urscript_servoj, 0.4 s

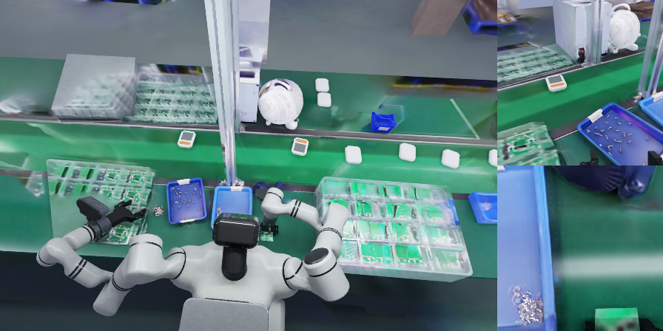R joints 49 104 -132 -93 -128 -92 250, 261 -105 14, 1 0 -100, 0 -100 0, 60. L joints 14 -102 19 101 94 113 -120, 240 404 215, 74 -35 -58, -43 -90 0, 62. Camera -197 -40 1251, 54 3 -84, 8 -100 2
servoj([0.8584, 1.8128, -2.3069, -1.6206, -2.2298, -1.6024, 4.3647]) # right
rq_move(9) # right
servoj([0.2515, -1.7785, 0.3310, 1.7576, 1.6332, 1.9641, -2.0954]) # left
rq_move(0) # left

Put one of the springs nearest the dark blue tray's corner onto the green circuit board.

servoj([0.8425, 1.7261, -2.2629, -1.7589, -2.1722, -1.6644, 4.3485]) # right
